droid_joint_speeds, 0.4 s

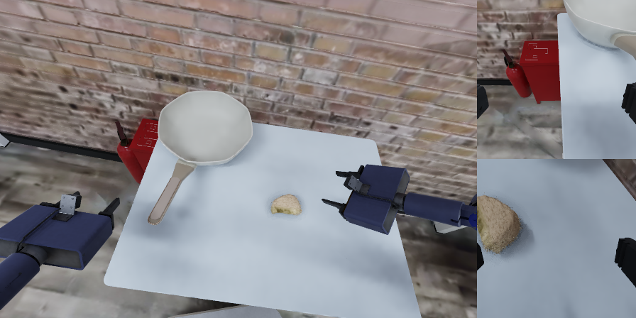R joints -67 34 100 -133 66 58 -26, 544 -347 126, 57 45 -69, 75 -62 22, 82. L joints 55 98 -56 -123 22 67 -11, 548 234 166, 81 -22 -55, -26 -97 0, 82. Base. Head -9 59. Camera 328 -12 660, 52 -14 -84, -13 -99 8

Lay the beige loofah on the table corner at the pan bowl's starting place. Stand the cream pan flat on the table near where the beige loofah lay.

[0.23, -0.02, -0.21, 0.11, 0.13, 0.14, -0.15, 0.00, -0.12, 0.10, 0.08, 0.08, 0.03, 0.15, 0.01, 0.00, 0.000, 0.000, 0.000, 0.00, 0.00]
